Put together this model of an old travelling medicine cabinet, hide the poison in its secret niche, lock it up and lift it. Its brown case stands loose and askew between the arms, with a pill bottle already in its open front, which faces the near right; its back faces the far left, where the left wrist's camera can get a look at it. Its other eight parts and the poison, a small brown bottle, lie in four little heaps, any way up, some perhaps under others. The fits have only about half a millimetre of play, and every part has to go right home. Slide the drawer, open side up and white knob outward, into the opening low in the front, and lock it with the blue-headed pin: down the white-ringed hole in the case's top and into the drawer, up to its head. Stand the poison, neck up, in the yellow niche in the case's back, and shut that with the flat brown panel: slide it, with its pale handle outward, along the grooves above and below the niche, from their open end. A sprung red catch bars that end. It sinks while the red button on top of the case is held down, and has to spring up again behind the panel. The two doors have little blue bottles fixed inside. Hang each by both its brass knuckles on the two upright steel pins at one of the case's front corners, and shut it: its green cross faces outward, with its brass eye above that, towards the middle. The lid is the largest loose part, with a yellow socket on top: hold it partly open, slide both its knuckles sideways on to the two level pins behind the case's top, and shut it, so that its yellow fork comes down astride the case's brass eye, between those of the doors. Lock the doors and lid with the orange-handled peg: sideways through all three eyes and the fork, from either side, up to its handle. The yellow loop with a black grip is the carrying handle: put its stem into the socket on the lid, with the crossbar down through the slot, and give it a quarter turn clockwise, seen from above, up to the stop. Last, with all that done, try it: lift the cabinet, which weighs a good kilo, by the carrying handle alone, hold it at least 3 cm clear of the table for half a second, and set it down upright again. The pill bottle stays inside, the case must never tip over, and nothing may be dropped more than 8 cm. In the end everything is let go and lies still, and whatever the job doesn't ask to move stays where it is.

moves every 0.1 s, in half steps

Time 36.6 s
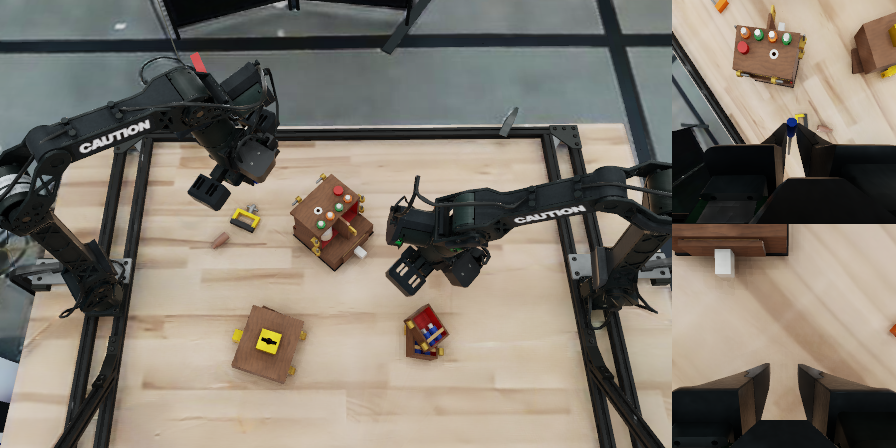C565 R538743346479596517568501574022 L465712371526597499449513415011

L523478495490494482490
L523478495492494483490
L523482493490496484490
L525480492490496482490
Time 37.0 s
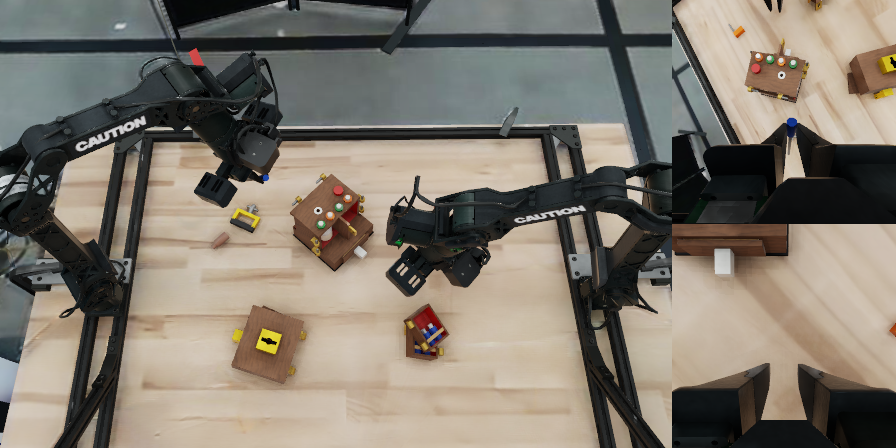C565 R538743346479596517568501574022 L469709369537593493454512412011

L525480492489494480490
L519484493492494483490
L521486495492496483490
L523484493490496482490
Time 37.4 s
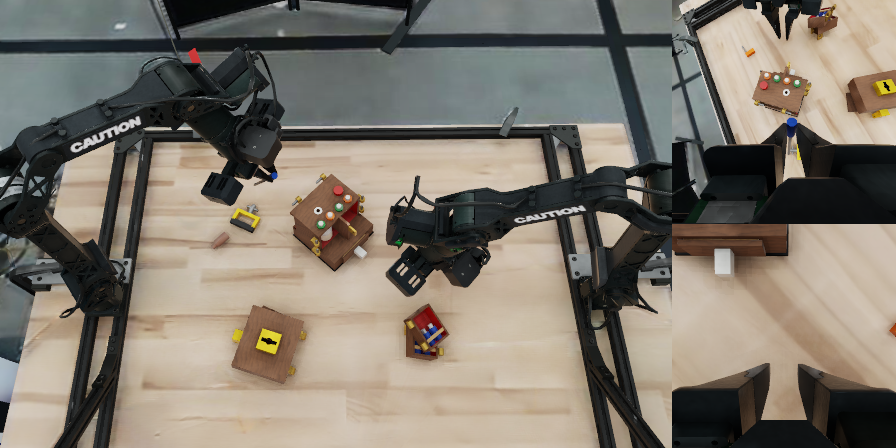C565 R538743346479596517568501574022 L474705368548587490459512409011

L527480492489494480490
L519486493491494486490
L519488495492496485490
L523488493490496482490
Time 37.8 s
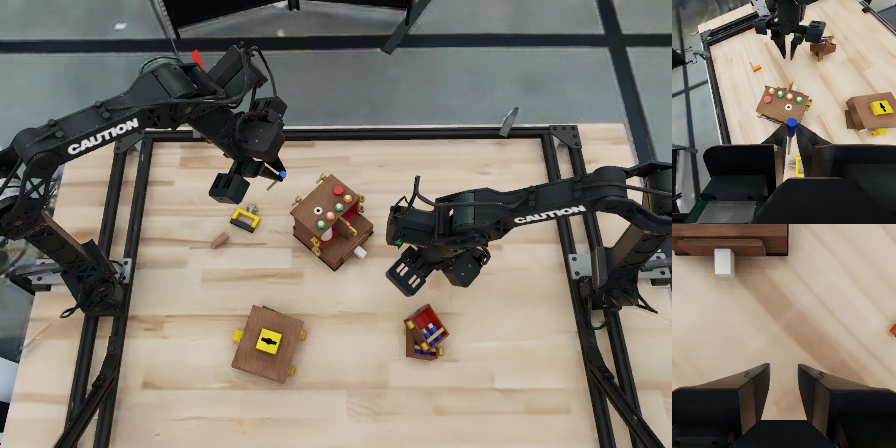C565 R538743346479596517568501574022 L478703367558580486464510407011

L527486492487494480490
L519490495491494486490
L519490495492496485490
L519490493492496485490
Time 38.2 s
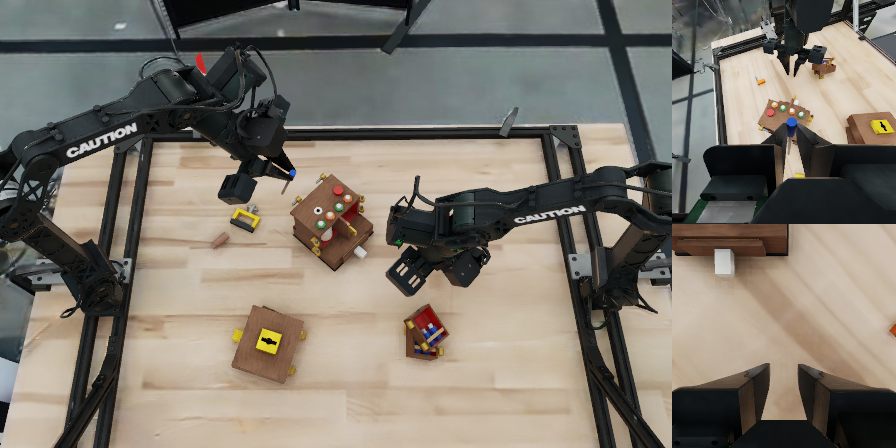C565 R538743346479596517568501574022 L483701366567572484469508405011

L521488493492496483490
L519490493492496485490
L512494497494496491490
L512496497494496491490
